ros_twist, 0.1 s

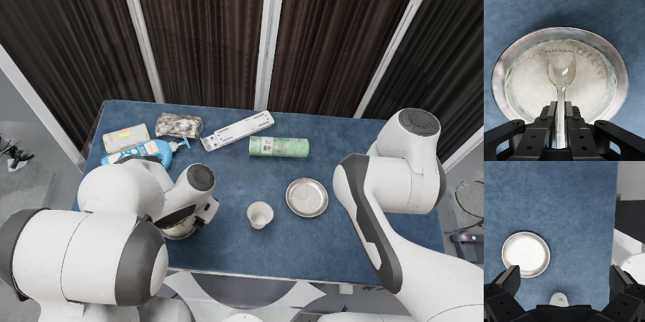R 329 -254 306, -1 1 -100, -100 2 1, 85. L 338 235 69, 6 31 -95, -92 38 7, 7. Camera -46 34 1172, 46 1 -89, 6 -100 2

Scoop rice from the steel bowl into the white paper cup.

right_twist: {linear: {x: 0.000, y: 0.000, z: 0.000}, angular: {x: 0.00, y: 0.00, z: 0.00}}
right_gripper: {position: 0.085}
left_twist: {linear: {x: 0.003, y: 0.002, z: 0.002}, angular: {x: 0.00, y: 0.00, z: 0.00}}
left_gripper: {position: 0.000}
